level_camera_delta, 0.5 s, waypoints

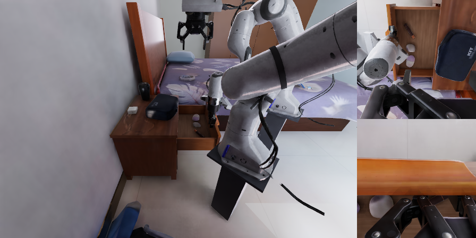R 223 556 768, 1 100 -2, -1 -2 -100, 40. L 70 83 695, 0 99 17, -100 0 1, 89. Camera 484, 0 55 83, 100 0 0

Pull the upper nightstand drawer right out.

R548491506502501500501 L499501500500501500500
